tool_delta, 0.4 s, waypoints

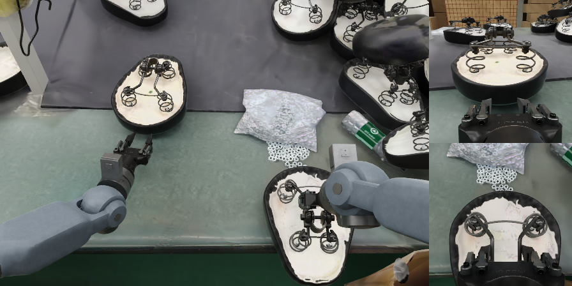R 234 832 383, 1 94 34, 100 0 -2, 51. L -206 905 631, 15 37 92, 99 0 -16, 45. Camera 944, 0 83 56, 100 0 0

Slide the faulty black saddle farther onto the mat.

R494501511500499500466 L519494542500501500499
